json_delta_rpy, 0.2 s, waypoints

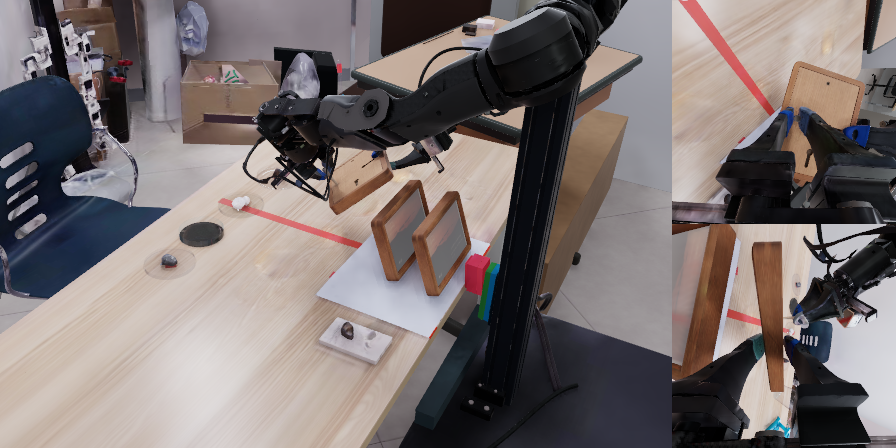R 288 -38 163, 57 61 -55, 58 17 80, 22. L 371 10 141, -9 -63 -77, -42 -68 61, 6. Camera -191 1009 794, 40 -73 -56, -87 -48 2

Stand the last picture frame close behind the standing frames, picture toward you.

{"right": {"position": {"x": 1.6, "y": -1.5, "z": 0.9}, "rotation": {"roll": -0.3, "pitch": -0.4, "yaw": -0.6}, "grip": 0.00}, "left": {"position": {"x": 0.1, "y": -0.1, "z": 0.1}, "rotation": {"roll": 0.2, "pitch": -0.3, "yaw": 0.2}, "grip": 0.24}}
